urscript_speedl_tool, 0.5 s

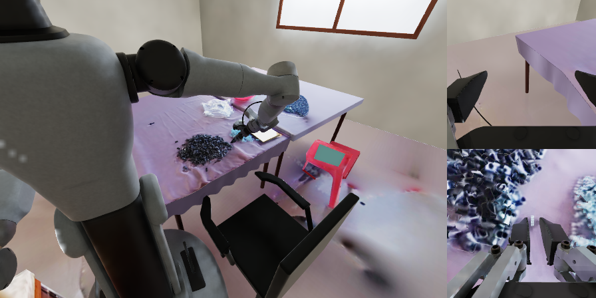R 52 660 927, -55 76 35, 53 0 85, 15. L -764 476 742, -29 25 92, 95 1 30, 98. Camera 670, 0 61 79, 100 0 0

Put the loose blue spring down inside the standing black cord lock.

speedl(in_tool([-0.002, -0.002, 0.000, -0.02, 0.00, 0.02]), a=5) # right
rq_move(255) # right
speedl(in_tool([0.000, 0.000, 0.000, 0.00, 0.00, 0.00]), a=5) # left
rq_move(0) # left
